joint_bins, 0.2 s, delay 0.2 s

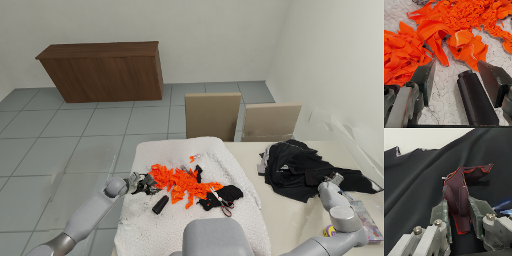R joints -151 -23 67 46 141 1 12, 547 -875 34, 54 -61 -59, -74 -67 0, 24. L joints 116 11 -77 -108 -67 28 34, 476 250 159, 39 -55 -74, -82 -57 0, 49. Camera -57 47 1202, 69 0 -72, -3 -100 -2

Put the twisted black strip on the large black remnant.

128 128 127 128 128 128 128 110 128 128 128 128 128 128 128 144
